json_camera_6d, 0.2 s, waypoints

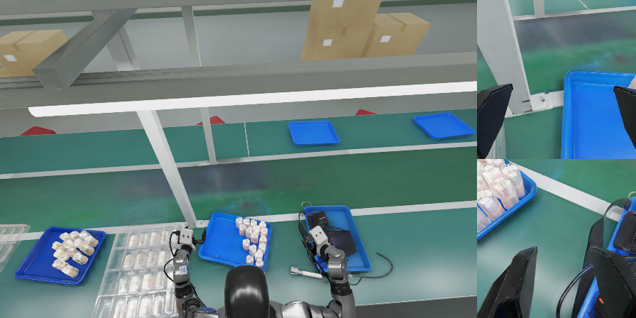R 299 350 940, -37 -6 93, 86 -41 31, 40. L -194 322 989, 20 -50 85, 98 11 -16, 82. Camera 1116, -3 -67 -74
{"right": {"position": [0.299, 0.350, 0.940], "rotation": [-0.362, -0.911, -0.200, 0.857, -0.409, 0.313], "gripper": 0.040}, "left": {"position": [-0.194, 0.322, 0.989], "rotation": [0.012, -0.861, -0.508, 0.980, 0.111, -0.165], "gripper": 0.082}}

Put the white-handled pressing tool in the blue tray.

{"right": {"position": [0.310, 0.414, 0.936], "rotation": [-0.692, -0.699, -0.182, 0.610, -0.700, 0.371], "gripper": 0.036}, "left": {"position": [-0.194, 0.322, 0.989], "rotation": [0.012, -0.861, -0.508, 0.980, 0.111, -0.165], "gripper": 0.082}}
